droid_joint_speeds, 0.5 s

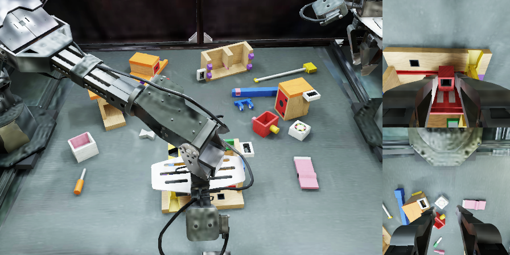R joints 0 -39 38 0 90 1, -3 -311 209, 1 1 -100, -100 0 -1, 29. L joints -28 40 -25 12 84 53, -187 16 59, 26 4 -96, -10 100 1, 20. Camera -562 8 586, 72 3 -70, 1 -100 -3

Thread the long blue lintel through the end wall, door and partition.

[0.00, 0.00, 0.00, 0.00, 0.00, 0.00, 0.52, 0.00, 0.01, 0.00, 0.00, 0.00, 0.00, 1.00]
